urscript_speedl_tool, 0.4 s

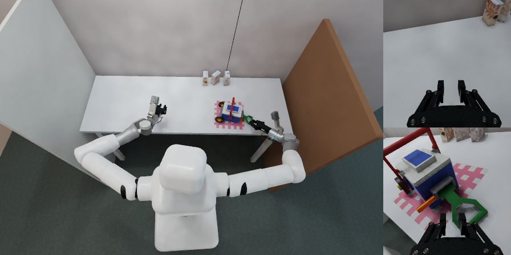R 414 1188 666, -65 32 69, 76 29 58, 21. L -177 1105 734, 26 43 87, 96 0 -29, 23. Camera 1245, 1 89 46, 100 -1 0

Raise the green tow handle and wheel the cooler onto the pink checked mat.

speedl(in_tool([0.019, -0.005, -0.032, 0.00, 0.00, 0.00]), a=5) # right
rq_move(179) # right
speedl(in_tool([0.000, 0.000, 0.000, 0.00, 0.00, 0.00]), a=5) # left
rq_move(172) # left
